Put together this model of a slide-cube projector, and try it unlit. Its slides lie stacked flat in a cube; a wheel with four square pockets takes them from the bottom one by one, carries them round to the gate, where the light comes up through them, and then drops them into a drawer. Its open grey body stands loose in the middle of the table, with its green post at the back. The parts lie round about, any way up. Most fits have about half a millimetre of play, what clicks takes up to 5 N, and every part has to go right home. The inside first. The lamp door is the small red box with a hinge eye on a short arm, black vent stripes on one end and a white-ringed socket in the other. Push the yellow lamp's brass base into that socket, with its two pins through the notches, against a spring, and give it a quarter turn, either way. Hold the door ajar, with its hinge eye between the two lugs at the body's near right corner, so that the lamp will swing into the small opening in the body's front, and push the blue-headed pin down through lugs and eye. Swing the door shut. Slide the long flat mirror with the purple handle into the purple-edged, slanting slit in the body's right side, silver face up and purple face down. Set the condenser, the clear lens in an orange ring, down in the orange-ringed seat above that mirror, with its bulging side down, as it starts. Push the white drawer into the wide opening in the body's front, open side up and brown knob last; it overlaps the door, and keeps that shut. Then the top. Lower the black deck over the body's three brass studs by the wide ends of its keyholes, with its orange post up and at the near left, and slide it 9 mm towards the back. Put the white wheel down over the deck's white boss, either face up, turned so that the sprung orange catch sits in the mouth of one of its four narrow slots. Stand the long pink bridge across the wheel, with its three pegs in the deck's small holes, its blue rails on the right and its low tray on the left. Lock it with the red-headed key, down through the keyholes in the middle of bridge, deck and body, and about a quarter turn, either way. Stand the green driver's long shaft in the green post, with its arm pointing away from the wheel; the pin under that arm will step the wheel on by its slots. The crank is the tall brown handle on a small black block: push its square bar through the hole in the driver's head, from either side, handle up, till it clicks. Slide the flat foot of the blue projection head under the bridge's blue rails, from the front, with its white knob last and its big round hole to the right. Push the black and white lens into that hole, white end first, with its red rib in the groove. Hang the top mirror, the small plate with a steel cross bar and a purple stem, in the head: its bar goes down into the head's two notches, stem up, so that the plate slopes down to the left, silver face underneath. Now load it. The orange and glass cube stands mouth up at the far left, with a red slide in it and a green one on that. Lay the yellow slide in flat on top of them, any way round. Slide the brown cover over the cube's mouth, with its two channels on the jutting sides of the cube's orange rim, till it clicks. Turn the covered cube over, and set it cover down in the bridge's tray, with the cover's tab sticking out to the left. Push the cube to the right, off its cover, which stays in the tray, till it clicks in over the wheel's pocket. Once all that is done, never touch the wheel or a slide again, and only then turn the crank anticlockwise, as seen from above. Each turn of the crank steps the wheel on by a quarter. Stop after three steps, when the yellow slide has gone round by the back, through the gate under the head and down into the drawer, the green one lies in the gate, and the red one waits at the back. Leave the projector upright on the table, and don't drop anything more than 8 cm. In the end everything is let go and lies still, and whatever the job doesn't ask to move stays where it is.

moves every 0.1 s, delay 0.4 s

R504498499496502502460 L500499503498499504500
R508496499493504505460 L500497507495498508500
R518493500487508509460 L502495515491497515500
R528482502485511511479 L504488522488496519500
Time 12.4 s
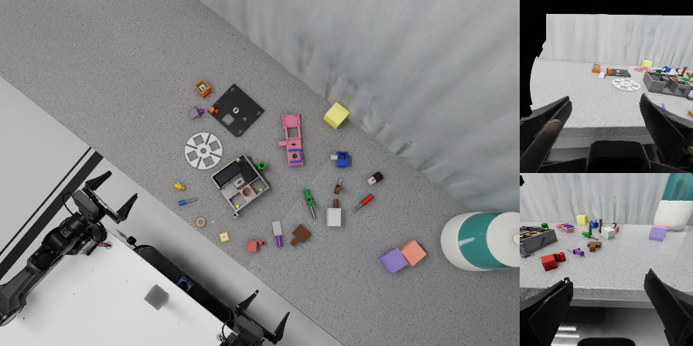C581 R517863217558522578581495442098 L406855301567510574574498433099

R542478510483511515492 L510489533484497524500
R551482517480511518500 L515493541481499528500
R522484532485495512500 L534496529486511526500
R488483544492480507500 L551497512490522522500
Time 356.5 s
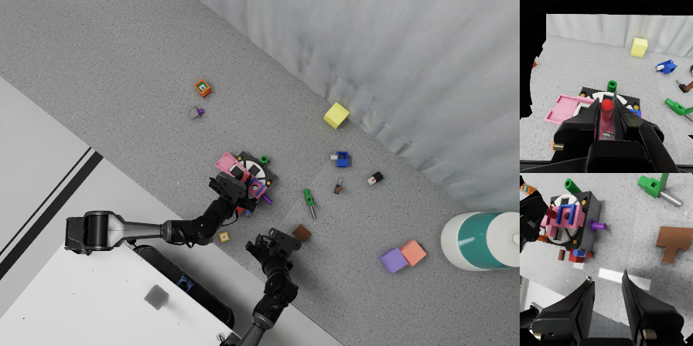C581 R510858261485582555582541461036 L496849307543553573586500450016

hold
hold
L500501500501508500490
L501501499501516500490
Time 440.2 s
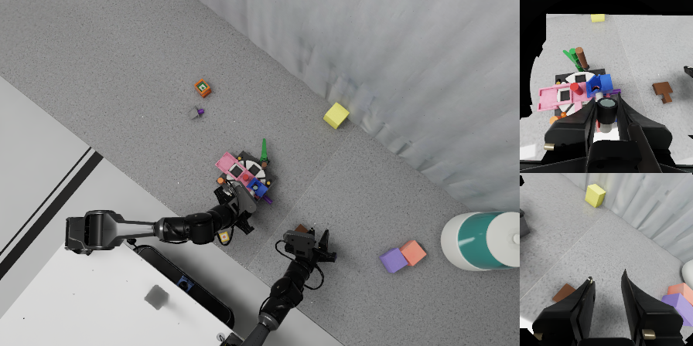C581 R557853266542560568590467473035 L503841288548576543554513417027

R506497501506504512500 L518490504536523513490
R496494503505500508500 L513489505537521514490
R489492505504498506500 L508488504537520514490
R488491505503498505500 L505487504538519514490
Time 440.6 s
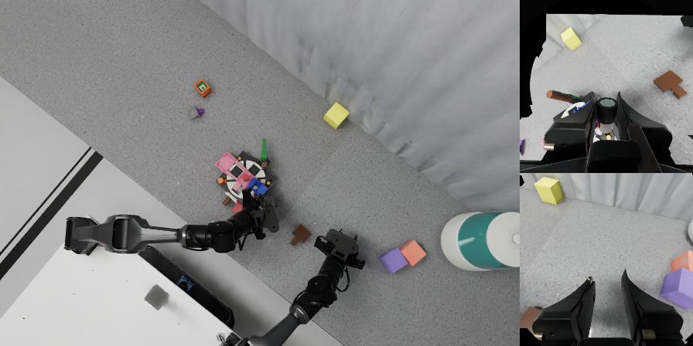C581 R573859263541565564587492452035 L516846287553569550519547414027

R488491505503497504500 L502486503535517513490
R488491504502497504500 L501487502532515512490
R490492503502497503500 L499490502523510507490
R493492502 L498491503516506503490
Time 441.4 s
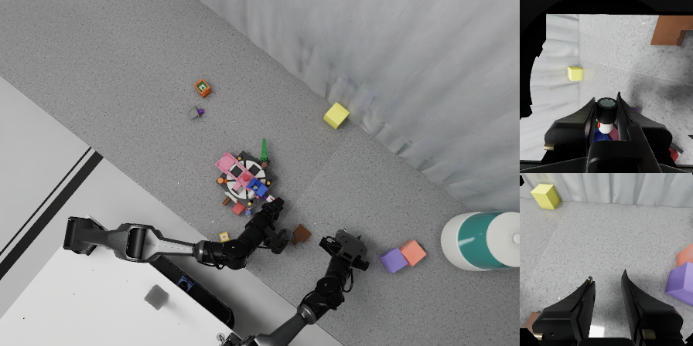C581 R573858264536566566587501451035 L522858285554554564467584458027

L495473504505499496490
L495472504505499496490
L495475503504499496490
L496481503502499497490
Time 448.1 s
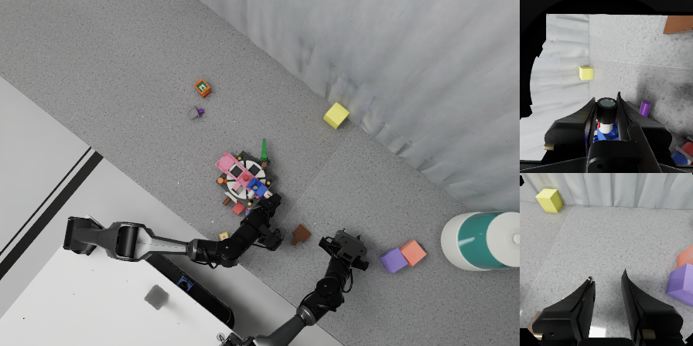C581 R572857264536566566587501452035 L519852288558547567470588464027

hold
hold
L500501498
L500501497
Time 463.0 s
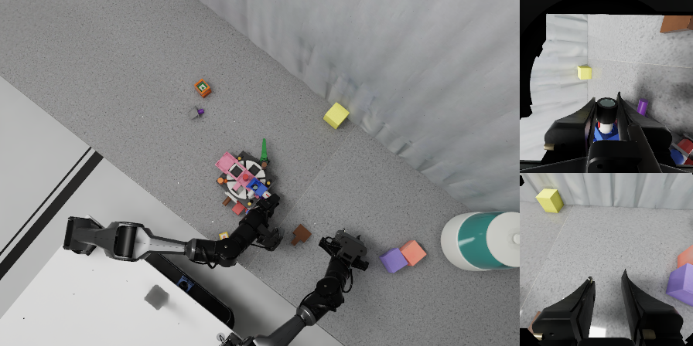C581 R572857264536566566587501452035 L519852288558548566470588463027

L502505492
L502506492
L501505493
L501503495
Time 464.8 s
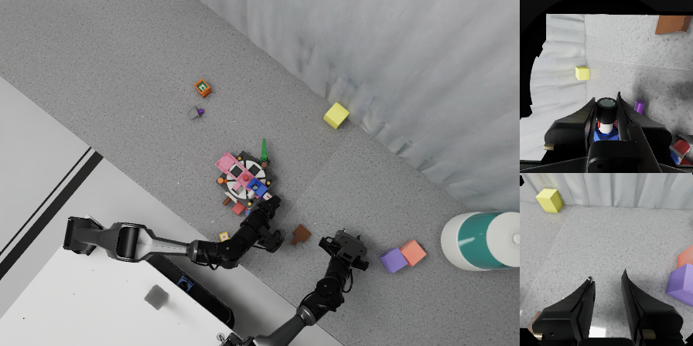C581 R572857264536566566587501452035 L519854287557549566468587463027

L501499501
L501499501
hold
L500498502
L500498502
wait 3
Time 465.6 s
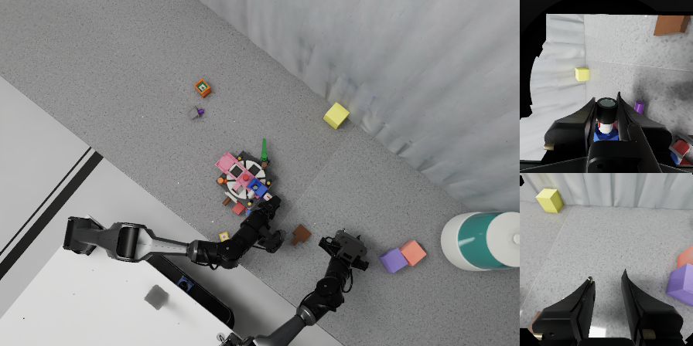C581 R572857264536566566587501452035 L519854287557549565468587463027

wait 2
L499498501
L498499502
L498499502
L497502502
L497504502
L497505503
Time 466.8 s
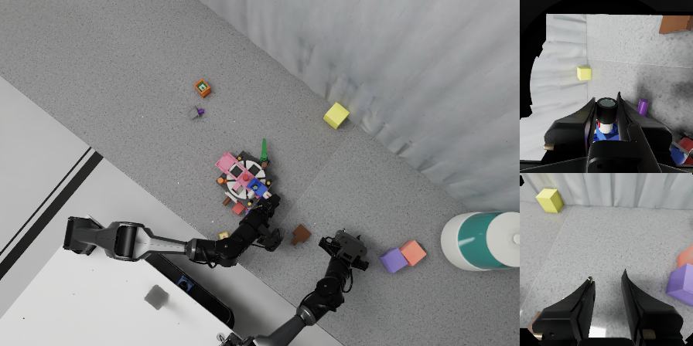C581 R572857264536566566587501452035 L519852288558549565468587463027

L496505506
L496505506
L496505506
L496505506
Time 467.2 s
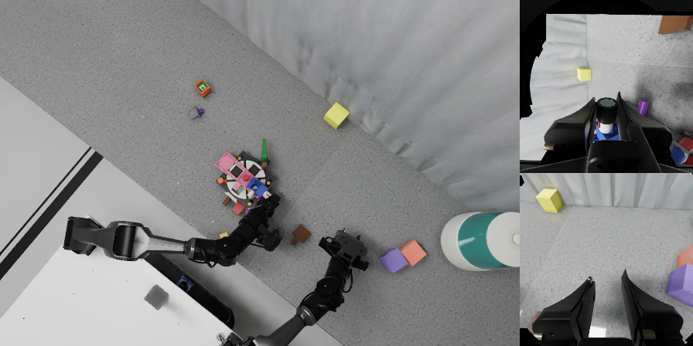C581 R572857264536566566587501452035 L519852288559549564468587463027

L496505506
L496505506
L496504505
L497503504
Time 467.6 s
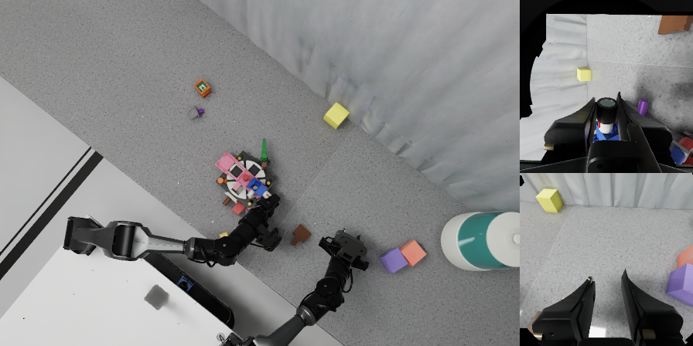C581 R572857264536566566587501452035 L519852288559549564468587463027

L497502504
L497501504
L498501504
L498501503
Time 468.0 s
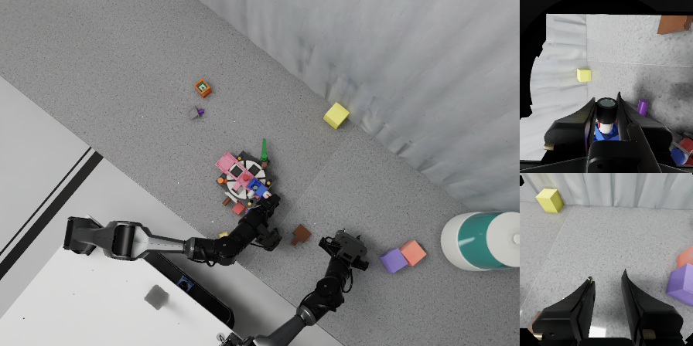C581 R572857264536566566587501452035 L519853288560549564468587463027

L498501503
L498501503
L498501503
L498501503
L498501503
L498501503
L498501503
L498501503
L498501502
L498501502
L499501502
L499501501
hold
L499501500
hold
L499502500
L499502499
L499502499
L499503499
L499503498
L498503498
L498504497
L498504497
L498504497
L498505497
L498505497
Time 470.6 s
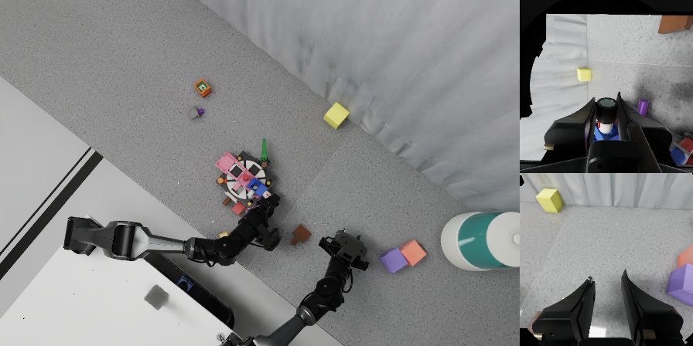C581 R572857264536566566587501452035 L519852288560548564469588463027

L499504498
L503500495
L511498486499507497490
L511498486499507498490
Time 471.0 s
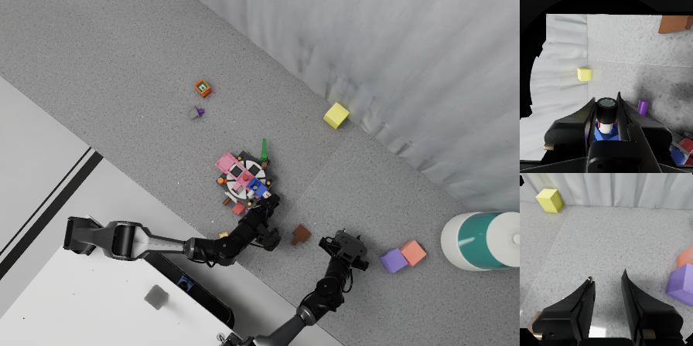C581 R572857264536566566587501452035 L517854289557549566468587462027

L509498487499506498490
L508498489499505498490
L507498492499504498490
L505499493499503499490
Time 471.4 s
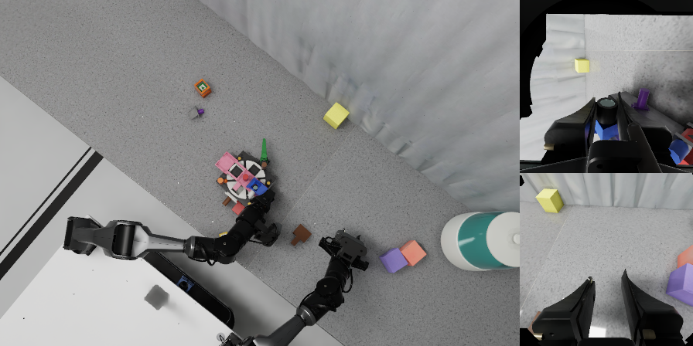C581 R572857264536566566587501452035 L515854291554549568468587462027

L503499495
L501499498
hold
hold
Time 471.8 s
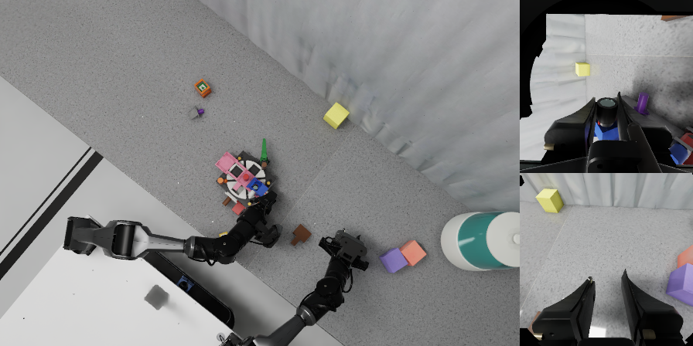C581 R572857264536566566587501452035 L517854290557549566468587462027

L499499502
L497498504
L496498505
L495498507
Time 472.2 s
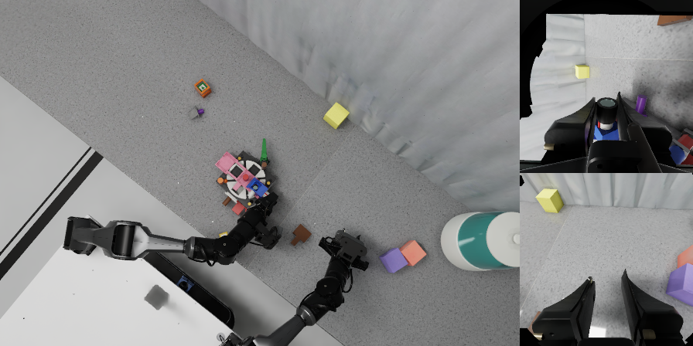C581 R572857264536566566587501452035 L517854289558549565468587463027

L493498509
L493499510
L492499511
L492499512
L493499512
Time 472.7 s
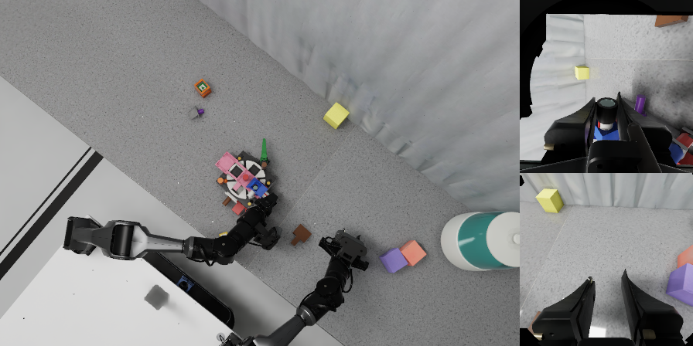C581 R572857264536566566587501452035 L517854289559550564467587463027

L493499512501497501490
L494500511501497501490
L494500511501497501490
L494500511501497501490
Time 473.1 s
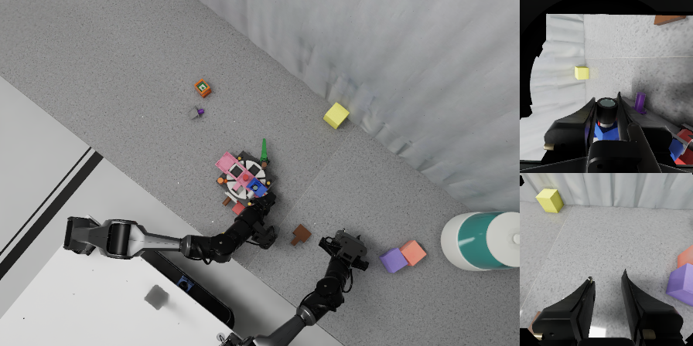C581 R572857264536566566587501452035 L516854289560550563467587463027

L494499511501497501490
L495500509
L497500507
L498500506
L498500505
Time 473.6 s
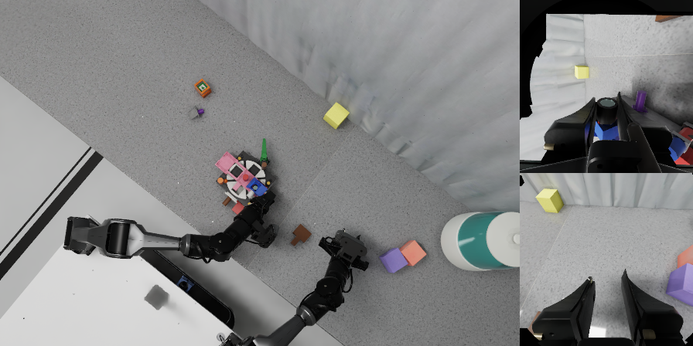C581 R572857264536566566587501452035 L515854290559550563467587462027

L498500504
L498500503
L499500503
L499500502
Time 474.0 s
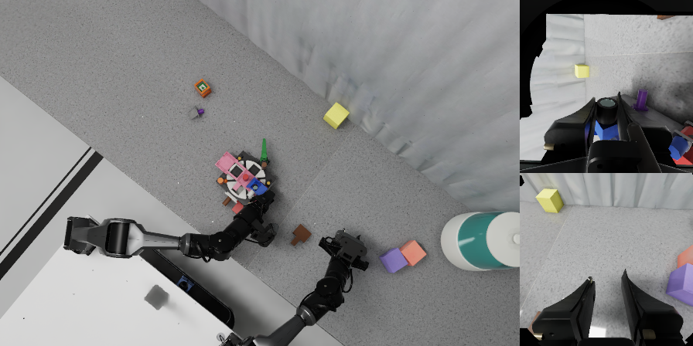C581 R572857264536566566587501452035 L515854291559550563467587462027

L499500502
L499500502
L499500502
L499500502
L499500502
L499500502
L499500502
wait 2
L500500501500500500514
L501500499500501500511
L500500499500501500508
L502501496
L502501496
L502501496
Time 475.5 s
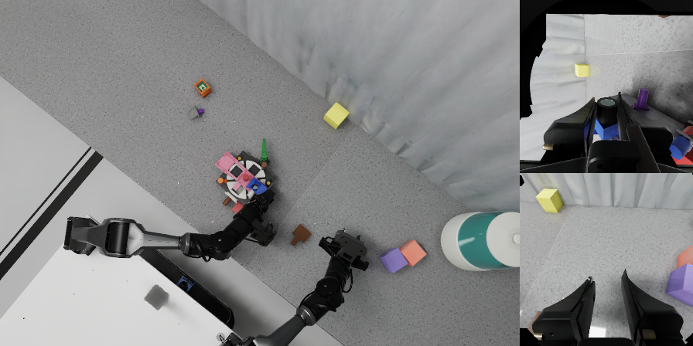C581 R572857264536566566587501452035 L515853292558550564468587462037

L502501496
L502501496
L501501496
L501501497
L502500497
L502499497
L502499497
L502499497
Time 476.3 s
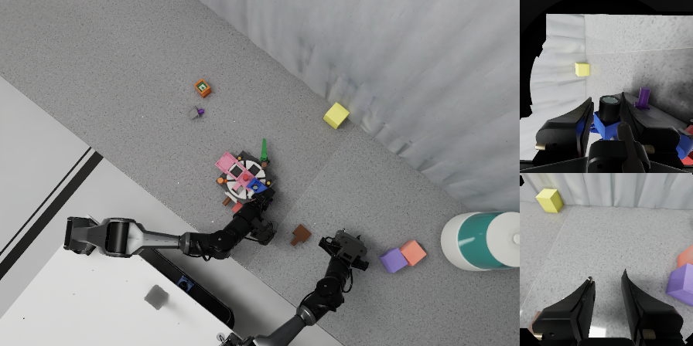C581 R572857264536566566587501452035 L515854292558550564467587462037

L502499497
L502499498
L501499498
L501499498
L501499498
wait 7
R488498504500496500500 L494494492500500500506
R476497507499492500500 L488488485500500500506
R454494513499484500500 L477473493493495499500
R437492517498477501500 L470462501487492499500
R424491520498472501500 L464455517478490499500
R418491521498470502500 L461450528472489498500
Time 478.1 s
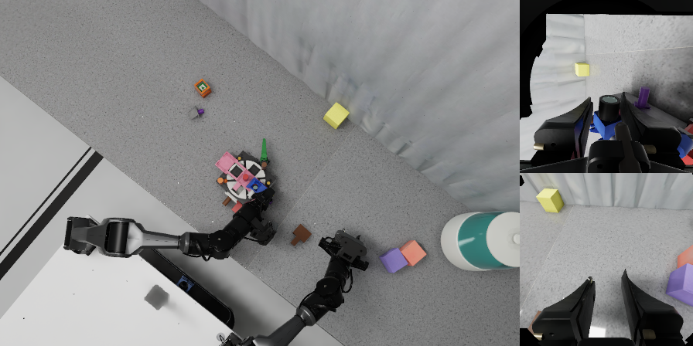C581 R571856264535566567588500453035 L513852291558549564468587463042

R415492521499469502500 L457462542471489498500
R414493520500468502500 L455477548473489497500
R422495517500471502500 L455496552477488497500
R430497515500474503500 L458507553479487497500
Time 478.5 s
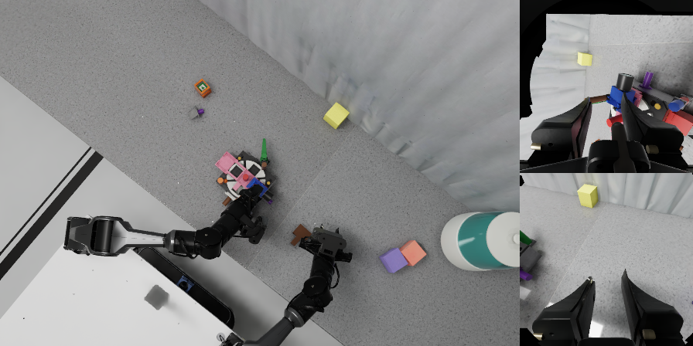C581 R550852270517566573598499479035 L502837295552561560474578444042

R447499510500481503500 L460516553481487496500
R458500507500485504500 L462522553481487496500
R473501504500491504500 L464526553481487495500
R483502503499494504500 L467527553481487493500
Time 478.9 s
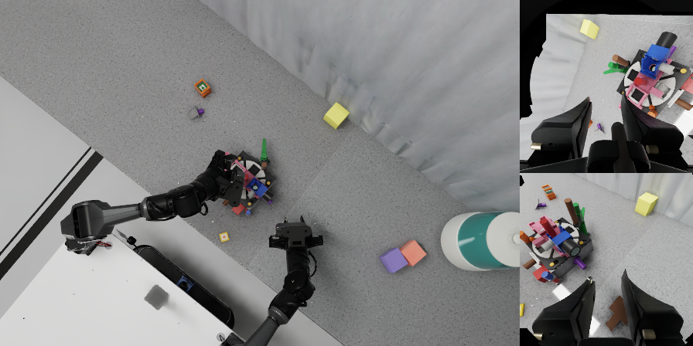C581 R525849277494566575599497511035 L485829315543574552488562422042

R489503502499497504500 L470535551479487491500
R491503502499498504500 L473542549477486489500
R491503502499498504500 L482556543475487487500
R492503501499498504500 L489568538473487485500
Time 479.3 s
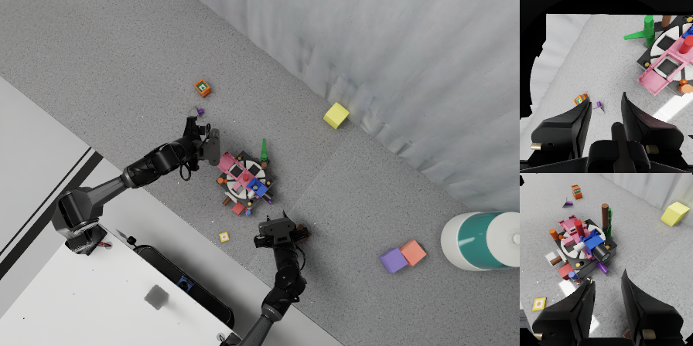C581 R517848278485566574597497522035 L467834336535582545505547412042

R493502501499498504500 L498570529474487484500
R495502501500499503500 L503565523476487483500
R498502502 L511551514484491486500
R499502501 L518540507490494488500
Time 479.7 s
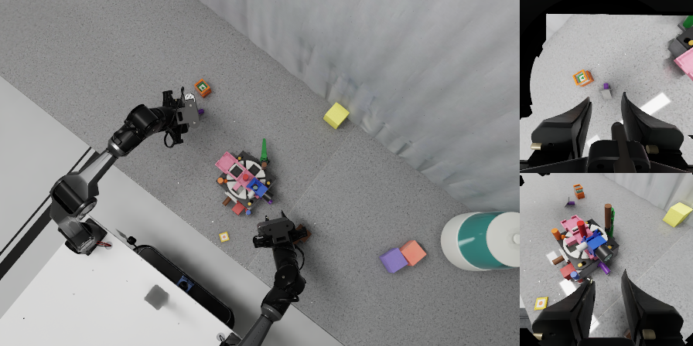C581 R516848278484566574597498523035 L453847353534589532523525406042

R500502500 L520524501494497490500
L519513498495497491500
L516507497496498492500
L515505496496498493500
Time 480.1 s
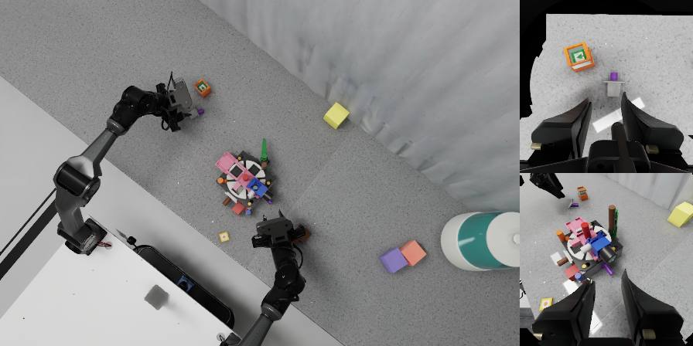C581 R515848279482565574597500524035 L450865360538590520535506407042

L515505496496498493500
L515505496495497493500
L513504496496498493500
L510503496496498495500
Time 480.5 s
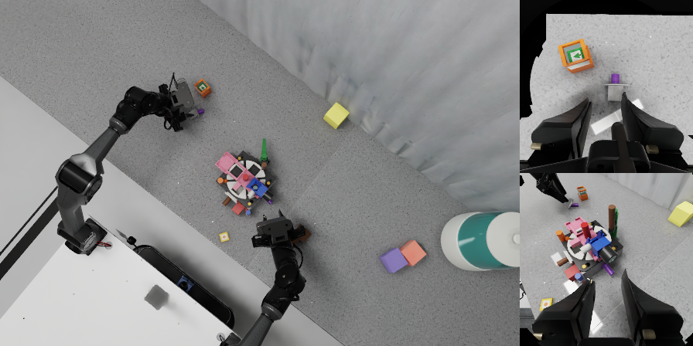C581 R515848279482565574597500524035 L451867360539590520535506407042

L507500497498499496500
L504499498
L502499499
hold
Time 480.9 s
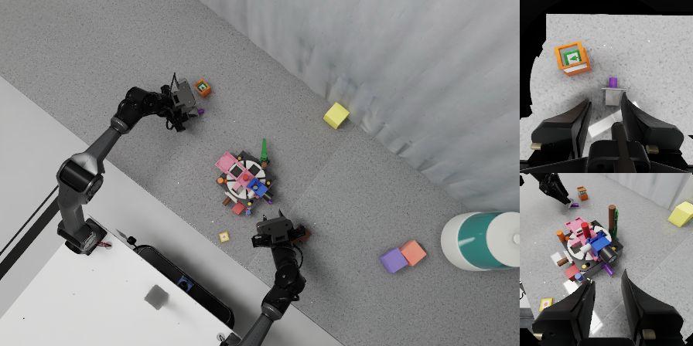C581 R515848279482565574597500524035 L453868360542589518537501407042

hold
hold
L502504499
L504509498
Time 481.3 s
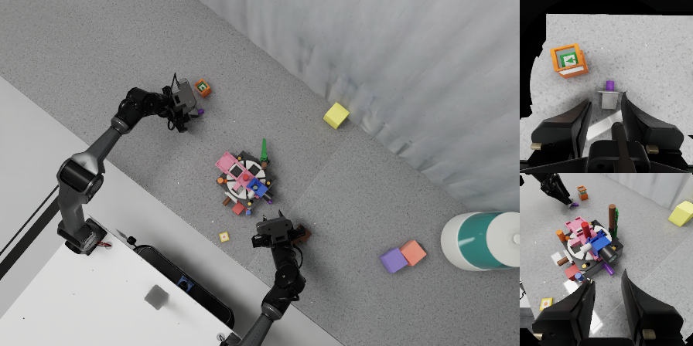C581 R514848278482565573597500524035 L454868359544588518538500407042

L505513499
L506515499
L506514500
L505512500
L504509500
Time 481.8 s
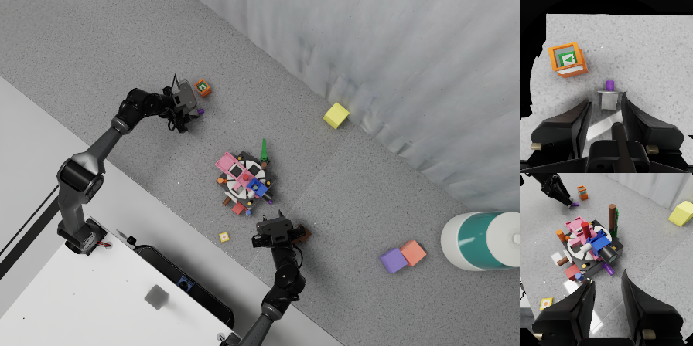C581 R514848278482565573597500524035 L455870359544588518538500407042

L503507500
L502505500
L502503499
L501502499
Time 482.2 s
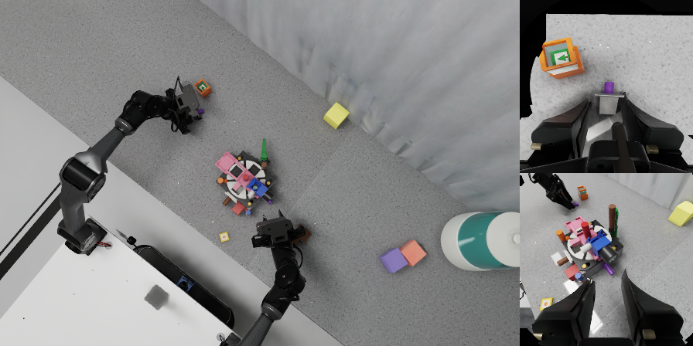C581 R514848278482565573597500524035 L456874359544588518538500407042

L501502499
L501502499
hold
hold
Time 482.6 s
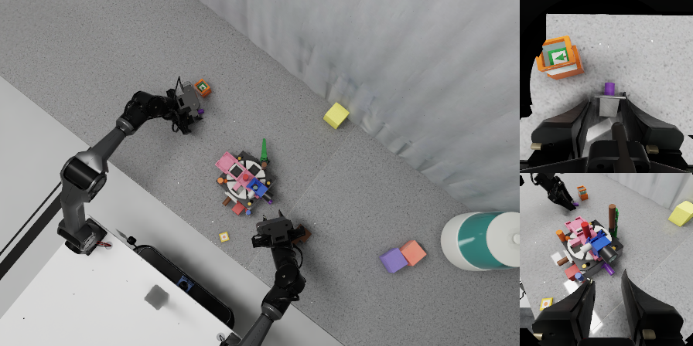C581 R514848278482565573597500524035 L456875359544588518538500407042

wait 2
L500500500500500500460
L500500500500500500460
L500500500500500500473
L500500500500500500478
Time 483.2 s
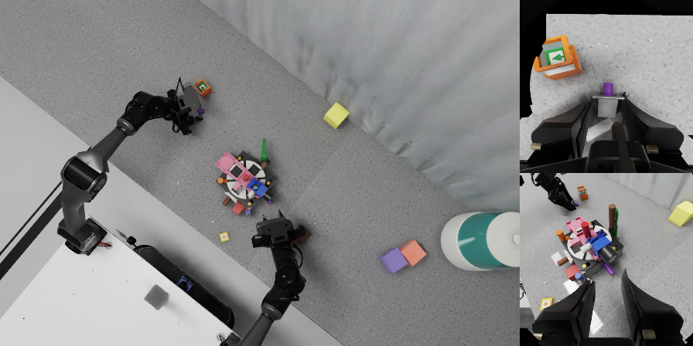C581 R514848278482565573597500524035 L457875359544588518538500407042

L500500500500500500478
L500500500500500500478
hold
hold
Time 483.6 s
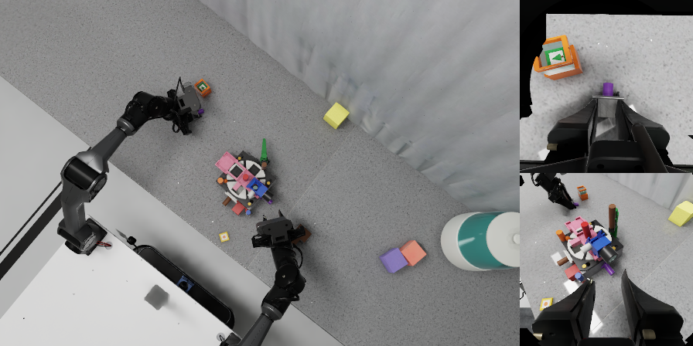C581 R514848278482565573597500524035 L457875359544588518538500407023

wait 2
R497498499498503504500 L499490500
R494496499497506509500 L498480499
R488492497494512517500 L505471483509505498490
R482488496493516522500 L511464468518509497490
R478484494491521527500 L517463449528515494490
R476481493490523530500 L518466440534518493490
R475480493488525531500 L518468437537520491490
R475480493488527531500 L518468439539520489490
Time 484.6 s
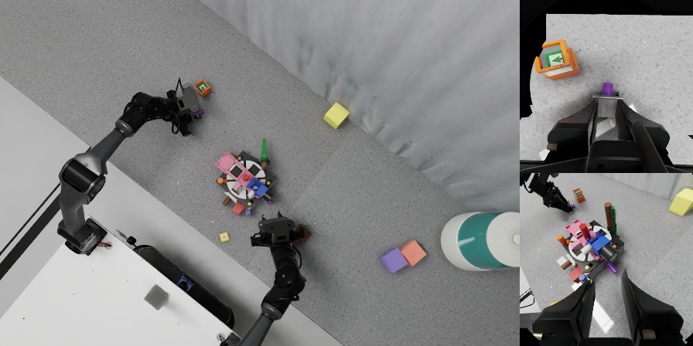C581 R513848277480566572598517511035 L458870354546586521534505406023

R476480492487528531500 L521468440537521486490
R477481492487529530500 L525467441536523484490
R478481493487529529500 L526466441535523481490
R479482493487530528500 L525465440535523479490
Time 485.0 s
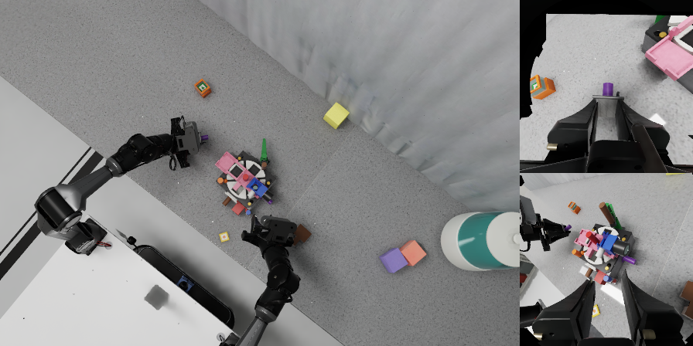C581 R505843275477568569585549481035 L463860330560571537514536408024

R479482493487531527500 L524463440535522477490
R480482493487532527500 L524461440536521475490
R480482494488533526500 L522462445532519475490
R481482494488533525500 L520464448526518475490
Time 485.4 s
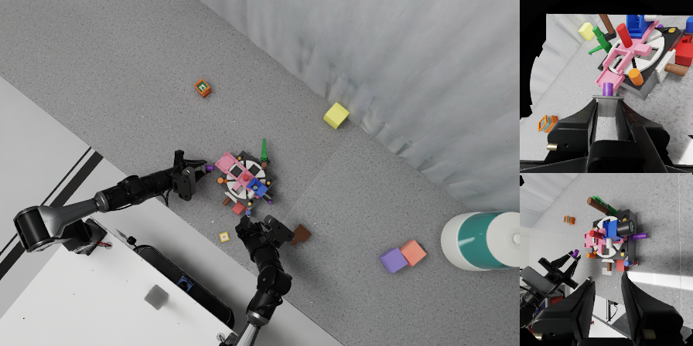C581 R496839272475571566553567448035 L469852307580546538500564423024

R482482495489533525500 L515470458519515479490
R483482495489534524500 L512477464515513483490
R485486498490532522500 L509484477510508489490
R487489501492530519500 L507489487506505493490
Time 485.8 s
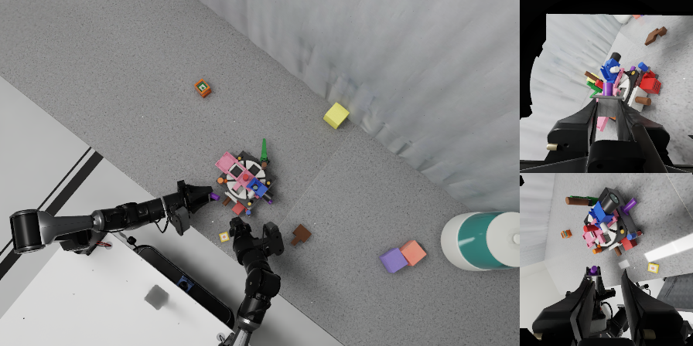C581 R488834269475574563507566425035 L474843288595515529503584446024

R493500509495520511500 L506492494504503495490
R497509515499512504500 L506494496503502495490
R502508515502506499500 L506494496503502495490
R506506513502503497500 L506494496503502496490
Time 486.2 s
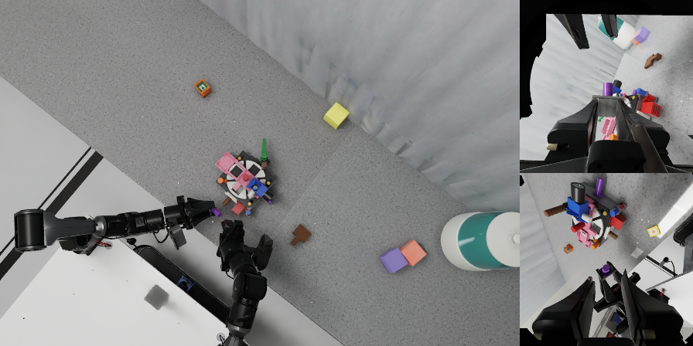C581 R480830267476576560463550422035 L476839279598503520507589455024

R507503510502502496500 L505494497503502496490
R508502508502502496500 L504494498502502497490
R507501508502502496500 L503495499
R508501508502502496500 L502496501
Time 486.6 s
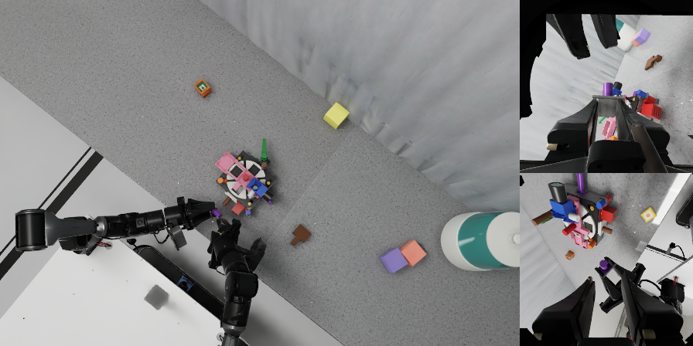C581 R477832268477577560453545424035 L476838279598501520508589455024

R506501507502501497500 L501497502
R504500504 L500497502
R502499502 L500499502
hold
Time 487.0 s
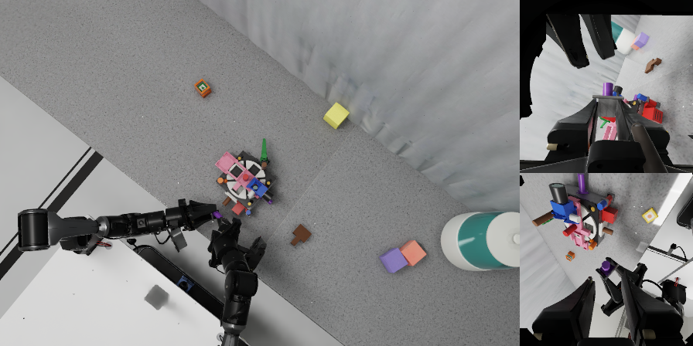C581 R478832269479577561453546425035 L477838277599499517509590458024

hold
hold
R499504503
R498509506500501499500
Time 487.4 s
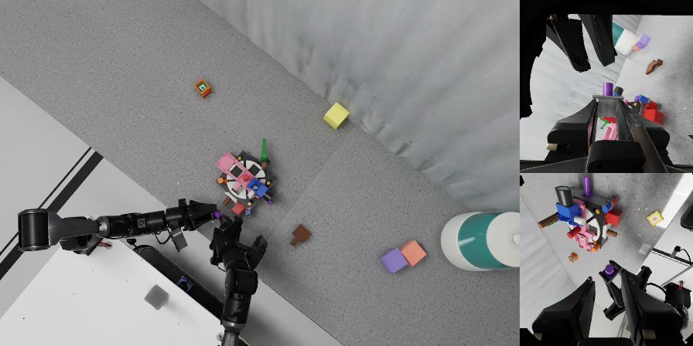C581 R479832270480576562453548426035 L477837278598498517509590457024

R497513508
R497515509
R497513508
R498510507
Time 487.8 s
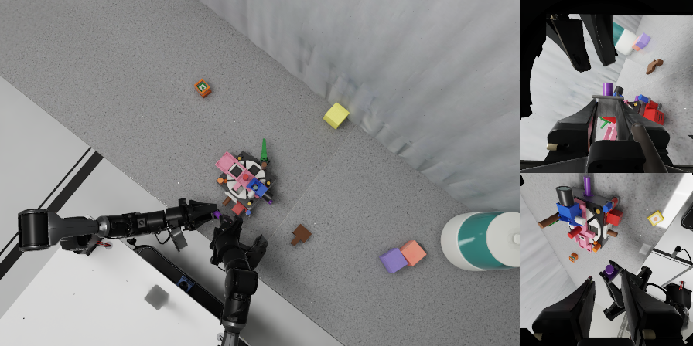C581 R479833271481576562453549426035 L477837278598498517509590457024

R498507506
R498505504
R499503502
R500502501
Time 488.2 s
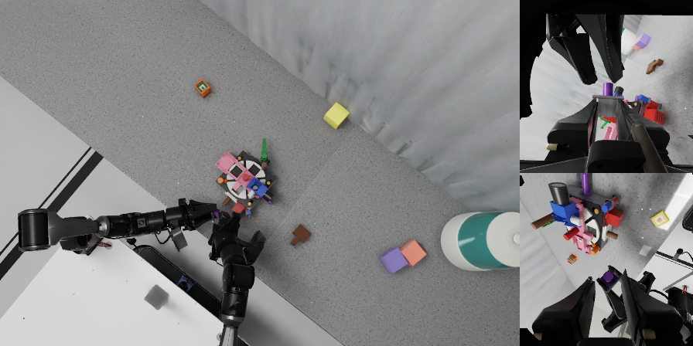C581 R478838274481576562454549426035 L477837278598498517509590457024

hold
hold
hold
hold
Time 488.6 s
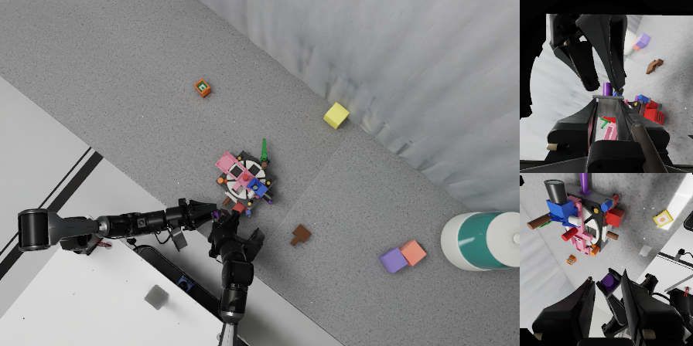C581 R478839275481576562454549426035 L477837278598498517509590457024

R499500499501500500465
R499500499501500500465
R500499499500500500480
R499498499500500500488
R499498499500500500488
R499498499500500500488
